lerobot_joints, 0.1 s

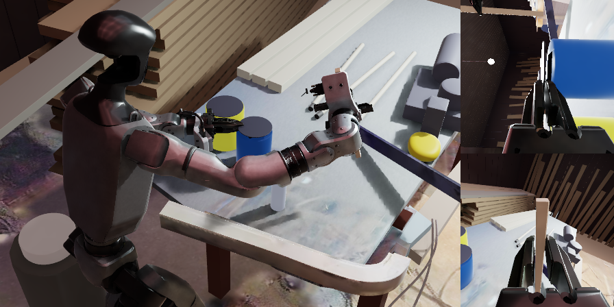R joints -62 -71 9 46 51 -2 68, 399 -271 303, 76 65 -2, 62 -72 31, 11. L joints -47 41 -66 -24 45 32 1, 313 -47 123, 73 -68 0, -1 0 -100, 2. Camera -428 -830 957, 51 56 -65, 74 -67 0
{"right_j1.pos": -62.3, "right_j2.pos": -71.3, "right_j3.pos": 9.1, "right_j4.pos": 45.8, "right_j5.pos": 50.5, "right_j6.pos": -1.9, "right_j7.pos": 67.7, "right_grip.pos": 13, "left_j1.pos": -46.8, "left_j2.pos": 40.5, "left_j3.pos": -65.7, "left_j4.pos": -23.6, "left_j5.pos": 45.0, "left_j6.pos": 31.7, "left_j7.pos": 1.1, "left_grip.pos": 2}

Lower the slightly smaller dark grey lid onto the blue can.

{"right_j1.pos": -62.3, "right_j2.pos": -71.3, "right_j3.pos": 9.1, "right_j4.pos": 45.8, "right_j5.pos": 50.5, "right_j6.pos": -1.9, "right_j7.pos": 67.7, "right_grip.pos": 0, "left_j1.pos": -46.7, "left_j2.pos": 40.4, "left_j3.pos": -66.0, "left_j4.pos": -23.5, "left_j5.pos": 45.0, "left_j6.pos": 31.5, "left_j7.pos": 1.2, "left_grip.pos": 0}
